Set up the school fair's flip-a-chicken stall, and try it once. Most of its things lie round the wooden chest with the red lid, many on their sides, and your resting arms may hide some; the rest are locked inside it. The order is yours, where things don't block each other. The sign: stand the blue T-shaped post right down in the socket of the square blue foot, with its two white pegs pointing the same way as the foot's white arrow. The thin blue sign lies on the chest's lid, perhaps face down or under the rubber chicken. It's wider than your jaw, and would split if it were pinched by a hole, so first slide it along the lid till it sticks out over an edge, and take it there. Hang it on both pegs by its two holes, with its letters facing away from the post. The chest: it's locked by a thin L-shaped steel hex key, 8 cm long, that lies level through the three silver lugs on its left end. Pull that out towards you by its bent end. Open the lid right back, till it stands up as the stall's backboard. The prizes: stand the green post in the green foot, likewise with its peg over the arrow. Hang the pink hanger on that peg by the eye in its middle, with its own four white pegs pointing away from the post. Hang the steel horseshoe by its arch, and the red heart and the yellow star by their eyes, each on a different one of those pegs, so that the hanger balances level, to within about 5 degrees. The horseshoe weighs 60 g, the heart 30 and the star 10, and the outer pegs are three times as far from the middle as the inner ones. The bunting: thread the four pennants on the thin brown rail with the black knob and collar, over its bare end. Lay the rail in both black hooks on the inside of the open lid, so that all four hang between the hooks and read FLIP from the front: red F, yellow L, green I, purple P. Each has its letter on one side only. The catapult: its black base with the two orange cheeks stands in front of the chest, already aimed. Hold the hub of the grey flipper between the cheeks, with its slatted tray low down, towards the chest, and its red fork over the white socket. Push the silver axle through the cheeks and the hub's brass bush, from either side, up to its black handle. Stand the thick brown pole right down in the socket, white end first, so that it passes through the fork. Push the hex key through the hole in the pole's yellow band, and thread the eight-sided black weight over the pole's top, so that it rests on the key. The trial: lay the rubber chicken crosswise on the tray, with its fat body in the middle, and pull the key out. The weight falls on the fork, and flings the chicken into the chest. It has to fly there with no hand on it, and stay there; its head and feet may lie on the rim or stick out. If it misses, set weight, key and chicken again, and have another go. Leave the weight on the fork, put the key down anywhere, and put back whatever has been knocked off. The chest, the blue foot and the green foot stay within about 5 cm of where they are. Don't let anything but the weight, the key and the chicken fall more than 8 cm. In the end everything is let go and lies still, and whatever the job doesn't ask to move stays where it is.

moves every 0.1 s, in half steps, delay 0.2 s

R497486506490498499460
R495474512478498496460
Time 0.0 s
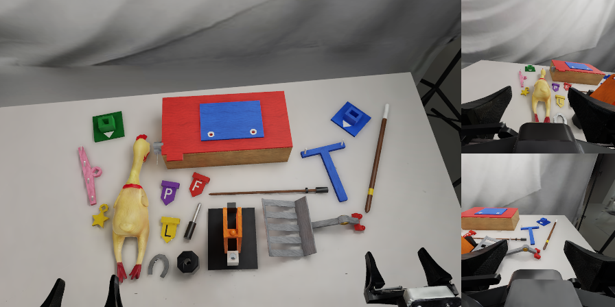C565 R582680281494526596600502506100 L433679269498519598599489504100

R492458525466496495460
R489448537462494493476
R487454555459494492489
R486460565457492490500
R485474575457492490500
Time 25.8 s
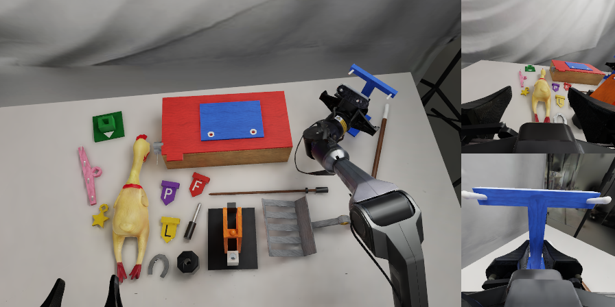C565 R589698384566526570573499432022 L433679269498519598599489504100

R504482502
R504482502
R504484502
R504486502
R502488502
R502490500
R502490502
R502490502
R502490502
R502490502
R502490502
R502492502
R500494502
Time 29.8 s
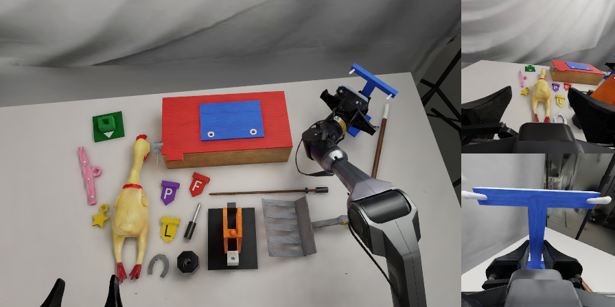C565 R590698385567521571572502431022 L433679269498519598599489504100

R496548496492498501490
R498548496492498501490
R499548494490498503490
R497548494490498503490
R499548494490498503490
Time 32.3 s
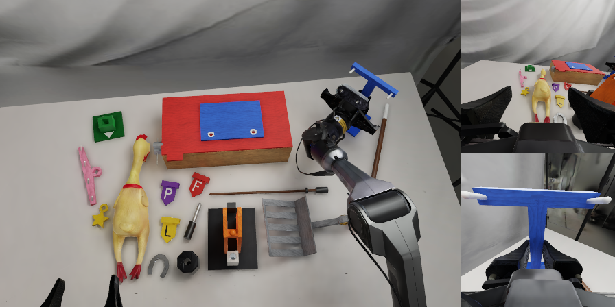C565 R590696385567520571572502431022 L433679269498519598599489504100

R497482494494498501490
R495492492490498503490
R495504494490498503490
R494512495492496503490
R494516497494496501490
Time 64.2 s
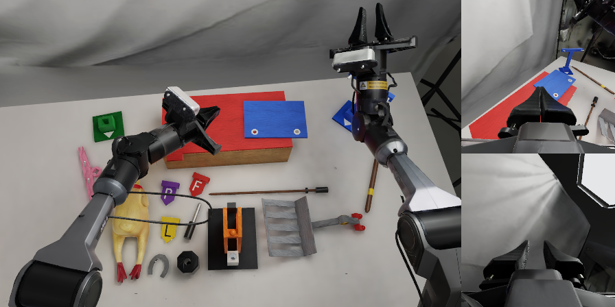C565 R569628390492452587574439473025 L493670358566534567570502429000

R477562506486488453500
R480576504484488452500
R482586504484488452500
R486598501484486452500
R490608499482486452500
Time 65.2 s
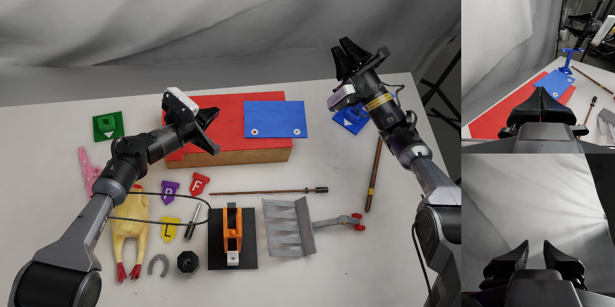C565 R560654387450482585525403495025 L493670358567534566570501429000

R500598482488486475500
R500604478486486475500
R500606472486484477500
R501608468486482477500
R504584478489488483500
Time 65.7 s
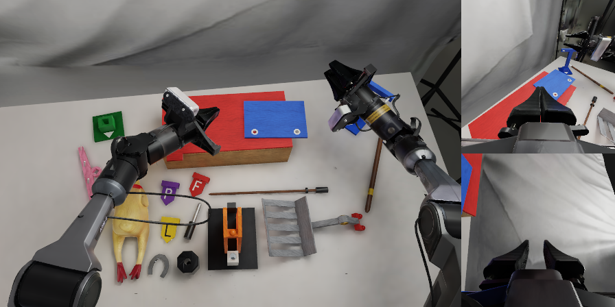C565 R559669382439497579508400502025 L493670358567534566570501429000

R502582472489486485500
R501586466489484487500
R502596458487480485500
R503582466489486489500
R501574468491486491500
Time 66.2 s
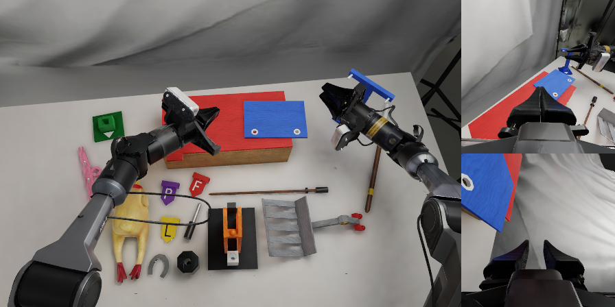C565 R558683376429508570495400506025 L493670358567534566570501429000

R497568468491488493500
R497564468491488493500
R498560472490490495500
R500554478492492495500
R503542484492494497500
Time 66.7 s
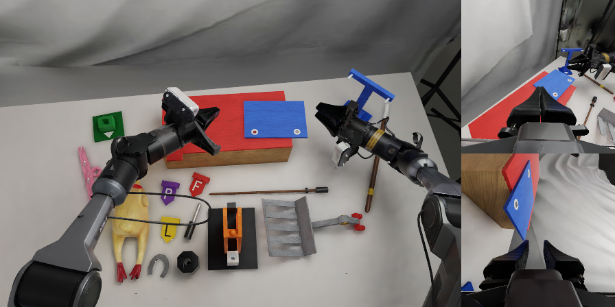C565 R556692369424515563488401508025 L493670358567534566570501429000

R501534494492498499500
R496530500494500501500
R494526505494500501500
R489524509
R489520513
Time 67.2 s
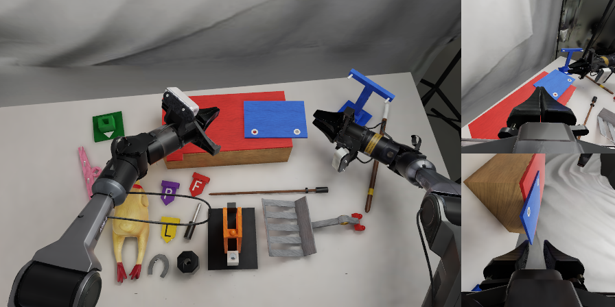C565 R555696368422517560486401509025 L493670358567534566570501429000

R489522511494502501500
R495522510494504501500
R501520508494506503500
R505520508494506501500
R507520509494506501500
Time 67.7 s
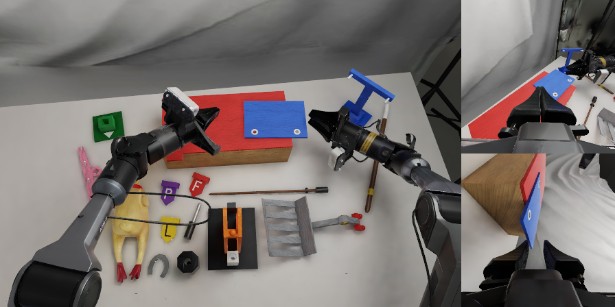C565 R552696369421516559486401508025 L493670358567534566570501429000

R505522506494504501500
R505522506494504499500
R505520506494504499500
R505520506494504499500
R505520506494504501500
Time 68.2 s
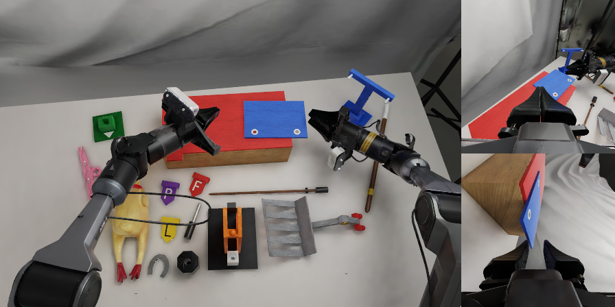C565 R553696369421516559486401508025 L493670358567534566570501429000

R506520505494504501500
R506520505494504499500
R506520505494504499500
R506520505494504501500
R495524512492504501500
R486528519492504501500
R488528517492504501500
R488526519492504501500
R488526517492504501500
R486526517494504501500
R491526515494504501500
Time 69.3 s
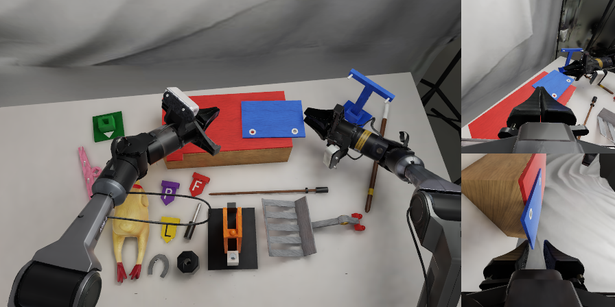C565 R549697371421516559486401508025 L493670358567534566570501429000

R491524515492506501500
R493524515492506499500
R491524515492504499500
R491524515494504501500
R495524512494504501500
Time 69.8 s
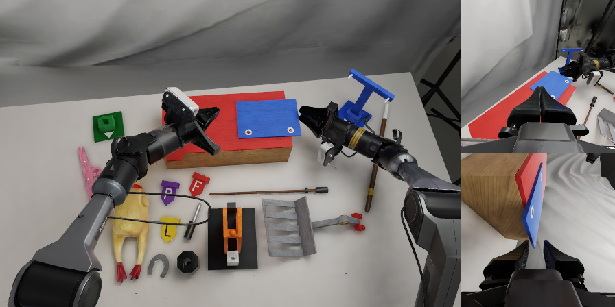C565 R546698373421516559486401508025 L493670358567534566570501429000

R501524508492504501500
R505522506492504501500
R505522506494506501500
R505522506494506499500
R506522505494504499500
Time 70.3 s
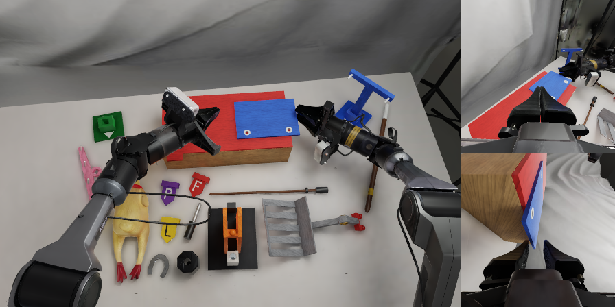C565 R545698374420516558487401509025 L493670358567534566570501429000

R506524505494504499500
R506522505494504499500
R506522505494504499500
R506522505494504499500
R506522505494504499500
R506524505494504499500
R506520505494504499500
R504512504
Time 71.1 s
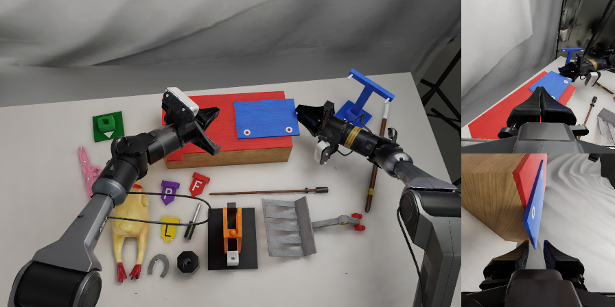C565 R545700374421517559486401510025 L493670358567534566570501429000

R504506502
R502504502
R502504502
R502504502
R504504502
R504504502
R502504502
R502504502
R502504502
R502504502
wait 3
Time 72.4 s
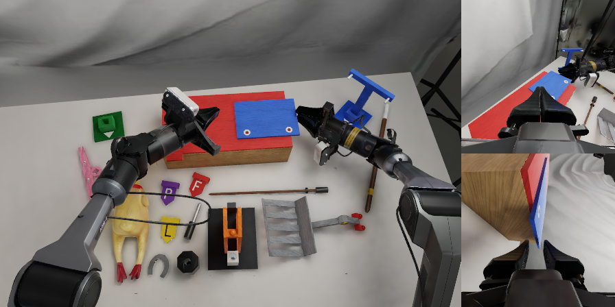C565 R546701374421518559486402511025 L493670358567534566570501429000

hold
hold
hold
R500500500500500500475
R500500500500500500475
R500500500500500500489
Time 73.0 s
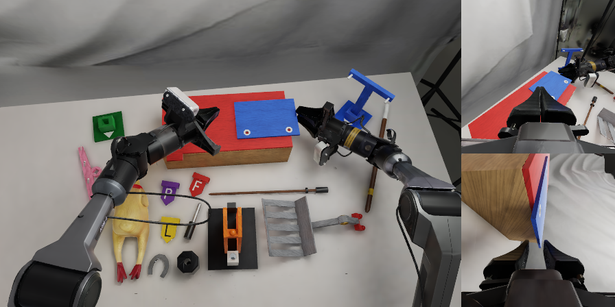C565 R546701375422518560487402512011 L493670358567534566570501429000

R500500498500500500495
R500502498500500500495
R500502498500500500495
R500474498
R500448498
R498418500504502500495
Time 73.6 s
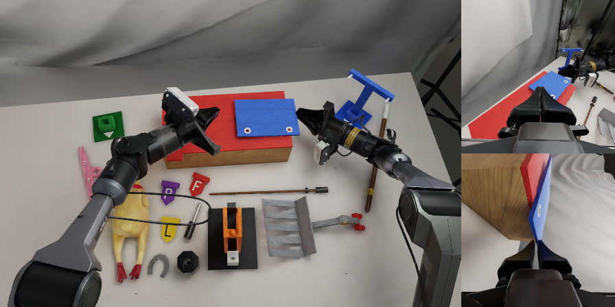C565 R546701375422517560487402512005 L493670358567534566570501429000

R496394502510502499495
R493370507522506500495
R493358513530510501495
R493344515536514503495
R497334516540518503495
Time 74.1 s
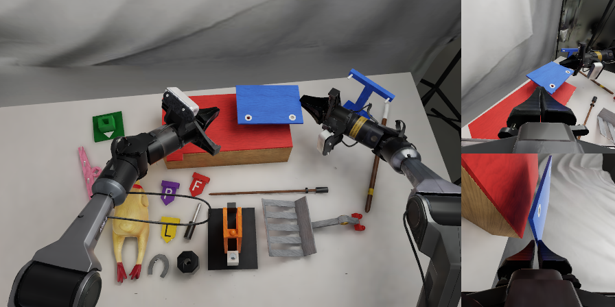C565 R546684377425514564486401506005 L493670358567534566570501429000

R503328510540520505495
R505326506540520505495
R510328499538522507495
R515328493535524509495
R521330484533526511495
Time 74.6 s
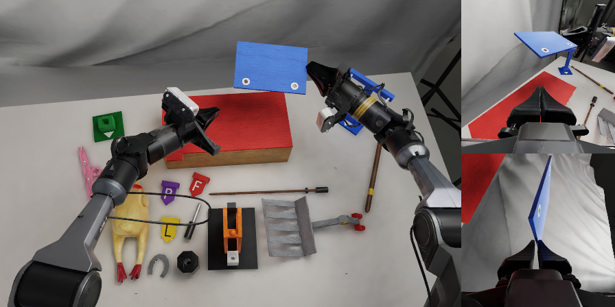C565 R546654381434496575488402484005 L493670358567534566570501429000

R528330478531528513495
R535332471527528516495
R541336467525530518495
R554344460518532522495
R562348455514534525495
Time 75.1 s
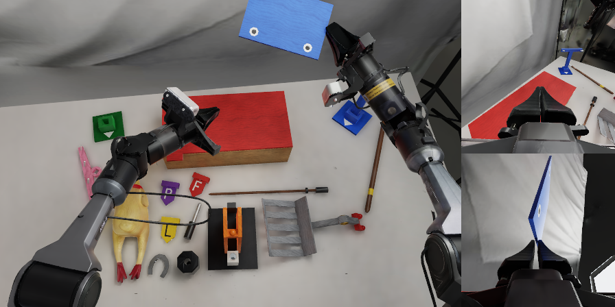C565 R551625378451478584491405470005 L493670358567534566570501429000

R570370452505534531495
R576390452499534534495
R574426456489528535495
R570456462481524534495
R559490469473516534495
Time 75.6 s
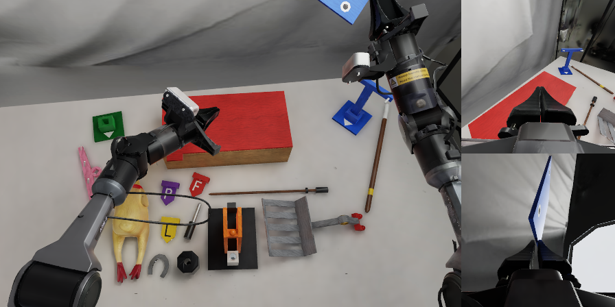C565 R565602372479470593503405470005 L493670358567534566570501429000

R550512474469512533495
R538532479465506531495
R528544480465502529495
R525554484465502529495
R527560486465502529495
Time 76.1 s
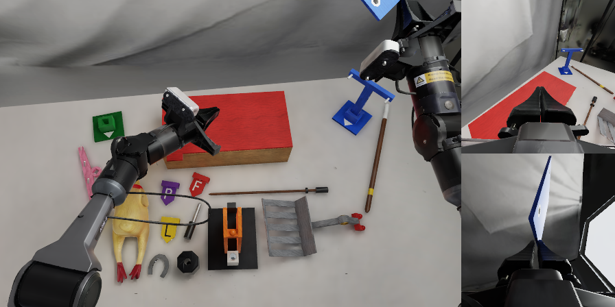C565 R573607368491491599524403493005 L493670358567534566570501429000

R529566488463504529495
R529568490466506527495
R523544490476506520495
R523546492477506516495
R527556492475506516495
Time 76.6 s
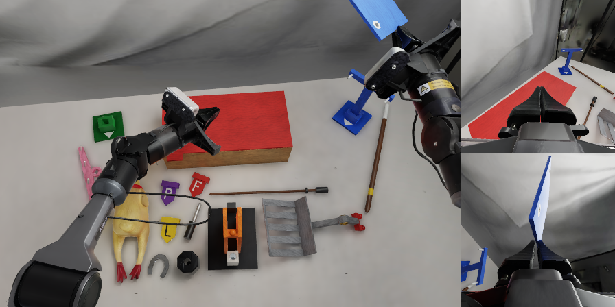C565 R577623367493517598543412518005 L493670358567534566570501429000

R525548494479506512495
R520558496477504516495
R516570495472502518495
R514564497475502516495
R512570495473500516495
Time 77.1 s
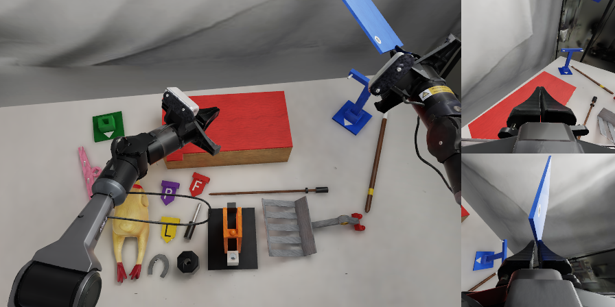C565 R580634365493533594553421532005 L493670358567534566570501429000

R510576495470498518495
R510564495477498514495
R506568495475496516495
R505574492472496518495
R506564495477496516495
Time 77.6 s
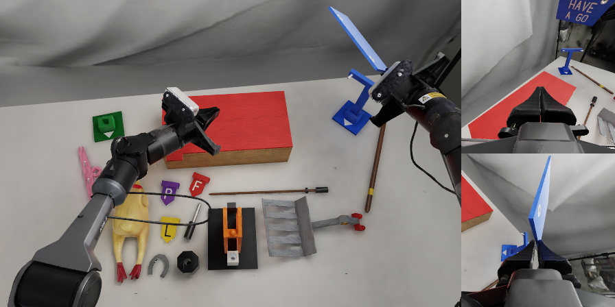C565 R581649364486551585562437547005 L493670358567534566570501429000

R505566494476494518495
R505572494476492520495
R505560494481494516495
R506564495480492518495
R506570495478492522495
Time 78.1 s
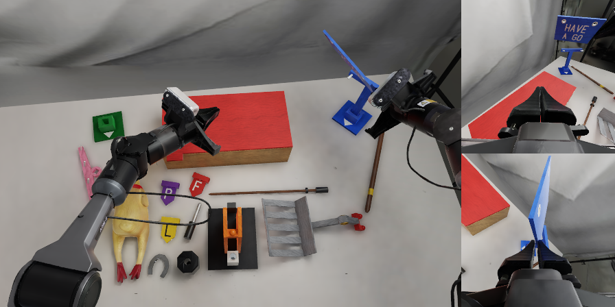C565 R581665363475563573567457560005 L493670358567534566570501429000

R508560495482492521495
R510562497484490523495
R512566499484490525495
R514558501486490523495
R520558504490490523495
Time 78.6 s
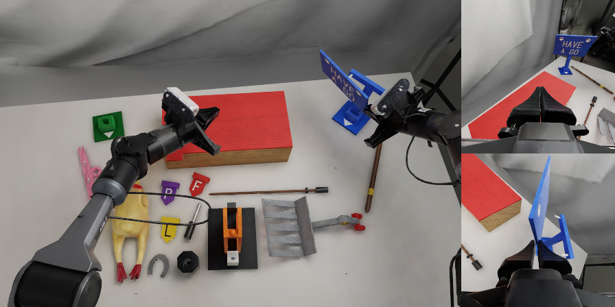C565 R582680361460568562570479568005 L493670358567534566570501429000

R526558504494490526495
R528556506496492524495
R522538504498494518495
R521524508503494512495
R523514510505494510495
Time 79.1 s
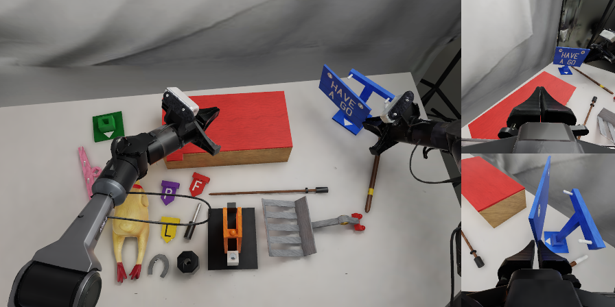C565 R586695362447565554570498571005 L493670358567534566570501429000

R525512512505496508495
R523510510503496506495
R517504508504496504495
R513496507504496502495
R513492509
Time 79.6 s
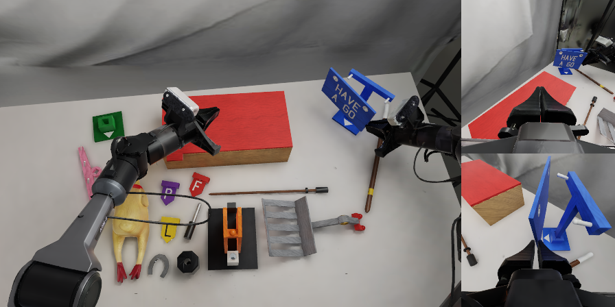C565 R590700364442562553569502572005 L493670358567534566570501429000

R515488509
R517490510
R519492510
R516494505
R510494501
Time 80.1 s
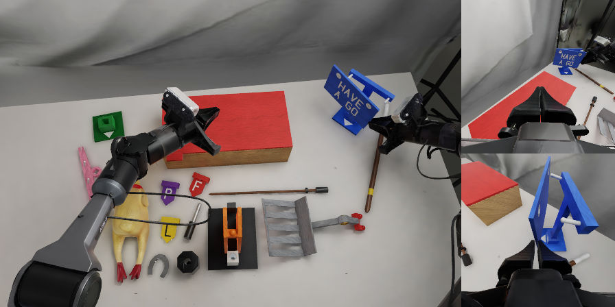C565 R592699366441561554569502573005 L493670358567534566570501429000

R506494497
R504494496
R504494498
R504494498
R504494498
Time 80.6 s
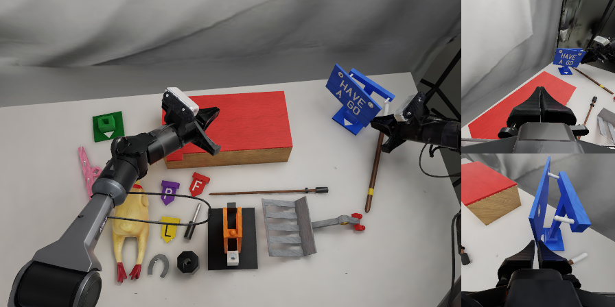C565 R593699366441561554568502573005 L493670358567534566570501429000

R504496498
R504496498
R504496498
R504496498
R504496498
R504496498
R502496500
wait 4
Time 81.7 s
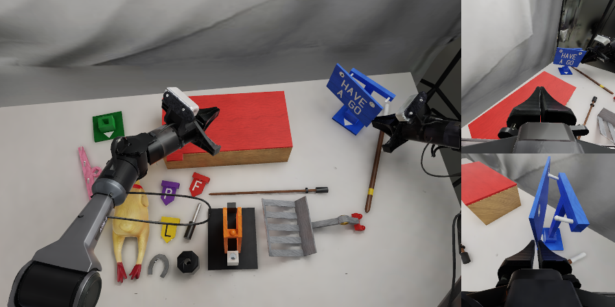C565 R594699366441561554568502573005 L493670358567534566570501429000

R504498504
R507494507500502500495
R509494509
R507498507
R504502502
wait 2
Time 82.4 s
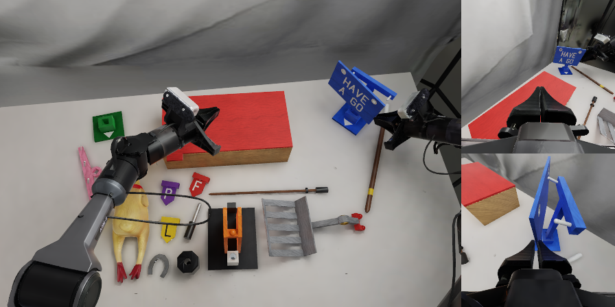C565 R595698368441560554568501573005 L493670358567534566570501429000

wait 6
R496508498
R489516493500504500496
R485522491
R485522491
R485512493504504500496
R484508495502506502496
R488506495495508510496
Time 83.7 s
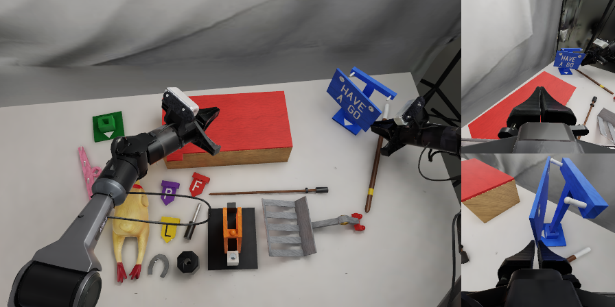C565 R594704365442561554571505571005 L493670358567534566570501429000

R494504495489508515496
R496504496484508521496
R492508495480508524496
R497510494480508524496
R497510494480506524496
